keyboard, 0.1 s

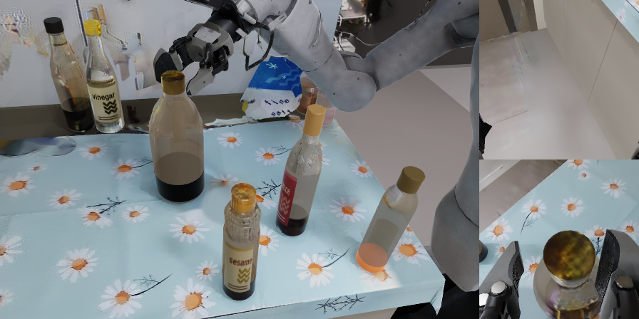R -84 291 519, -54 40 -74, -81 1 59, 61. L 281 367 8, -95 25 17, 17 -2 98, 121. Camera 546, 4 65 76, 100 -6 0

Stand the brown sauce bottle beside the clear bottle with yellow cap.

R> s1 q1
